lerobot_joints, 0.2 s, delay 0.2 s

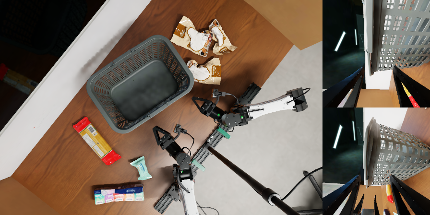R joints 55 36 15 18 49 84, 245 -130 248, 99 9 -3, -2 -14 -99, 59. L joints -46 58 23 30 -34 84, 302 86 254, 99 -17 -4, -5 -4 -100, 58. Camera 324 25 1275, 2 -3 -100, -79 -61 0
{"right_j1.pos": 54.7, "right_j2.pos": 35.5, "right_j3.pos": 15.5, "right_j4.pos": 17.5, "right_j5.pos": 48.8, "right_j6.pos": 83.9, "right_grip.pos": 60, "left_j1.pos": -45.8, "left_j2.pos": 57.9, "left_j3.pos": 23.4, "left_j4.pos": 30.2, "left_j5.pos": -34.5, "left_j6.pos": 84.0, "left_grip.pos": 59}

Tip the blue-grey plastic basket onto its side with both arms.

{"right_j1.pos": 54.1, "right_j2.pos": 39.9, "right_j3.pos": 19.5, "right_j4.pos": 19.8, "right_j5.pos": 49.3, "right_j6.pos": 89.3, "right_grip.pos": 59, "left_j1.pos": -45.0, "left_j2.pos": 62.6, "left_j3.pos": 26.9, "left_j4.pos": 33.6, "left_j5.pos": -33.2, "left_j6.pos": 88.2, "left_grip.pos": 59}
